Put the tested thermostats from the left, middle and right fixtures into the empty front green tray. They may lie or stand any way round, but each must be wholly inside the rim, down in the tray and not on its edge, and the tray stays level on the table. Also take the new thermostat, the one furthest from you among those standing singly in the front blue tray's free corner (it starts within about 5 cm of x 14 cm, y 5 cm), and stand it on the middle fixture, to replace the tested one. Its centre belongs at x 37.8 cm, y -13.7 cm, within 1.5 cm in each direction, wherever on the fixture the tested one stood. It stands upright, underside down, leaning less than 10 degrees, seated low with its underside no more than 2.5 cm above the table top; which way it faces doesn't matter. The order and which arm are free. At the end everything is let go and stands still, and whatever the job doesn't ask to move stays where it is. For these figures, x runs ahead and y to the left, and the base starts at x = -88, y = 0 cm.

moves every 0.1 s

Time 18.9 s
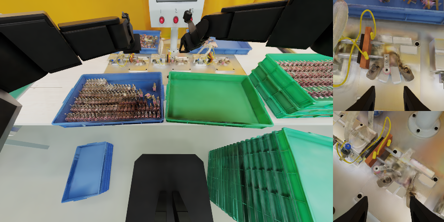C560 R519574388459576551579501562045e586509310 L454575386494576565600500509030e406525303

R488522515499494499500 L499515510
R491519513499496499500 L499513507
R493517510499497499500 L500512506499498500500
R495516506499497499500 L502510504
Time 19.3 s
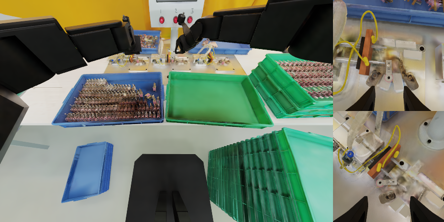C560 R514577393456576548574500568045e579513312 L453578389493576564599500510030e408526304

R496516505499498499500 L503509503
R497515504499498499500 L501509502
R496515502 L500509503
R496515502499498500500 L502509503
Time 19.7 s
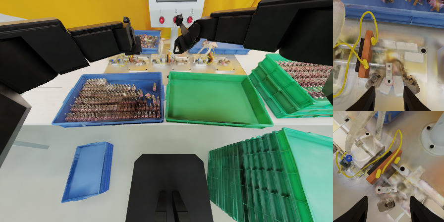C560 R512578395454576547571500570045e575514314 L452580391493576564599500511030e409527305

R495515501499497500500 L503509503
R496516503498498499500 L503509502
R498514501 L502508501
R501512500 L502507500
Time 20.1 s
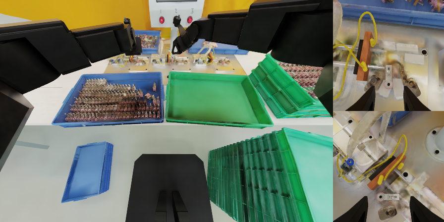C560 R510579396453576545569500572045e572515314 L452581392493576564599500511030e410528305

R502512497 L503506499
R502512497 L503506499
R502512497 L503506499
R502512497 L502504499
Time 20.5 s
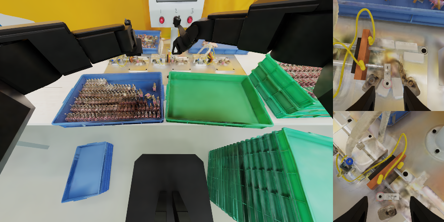C560 R510580396453576545569500572045e572516315 L453582391493577564599500511030e410528305

R502509497
R501504498
hold
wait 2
R498506502500500500507 L500506505
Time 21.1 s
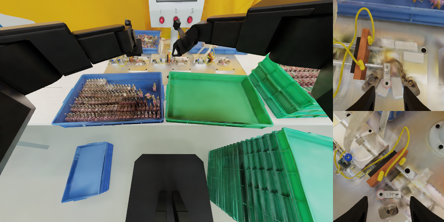C560 R510582396453576544569500572047e572517315 L453582392494576564599500510030e410529305

R496513504500500500507 L499512509
R497512503 L498511506
R496514500 L497510503
R498510501 L498508503
